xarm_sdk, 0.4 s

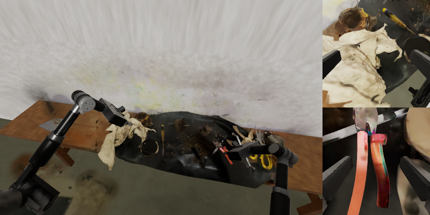R 580 -421 33, 46 19 -87, 40 -92 1, 55. L 671 189 222, 35 -42 -84, -77 -64 0, 82. Base. Camera 143 1 804, 73 -1 -68, -1 -100 0
right.set_servo_cartesian([580.2, -420.6, 33.2, 179.3, -30.1, 24.1])
right.set_gripper_position(566)
left.set_servo_cartesian([671.1, 188.7, 221.9, -179.7, -33.1, -50.7])
left.set_gripper_position(850)
base.move(0.0, 0.0, 0.0)

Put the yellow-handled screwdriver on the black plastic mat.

right.set_servo_cartesian([589.0, -421.8, 39.1, 177.8, -30.9, 25.2])
right.set_gripper_position(561)
left.set_servo_cartesian([671.2, 188.6, 222.1, -179.7, -33.2, -50.7])
base.move(0.0, 0.0, -0.1)
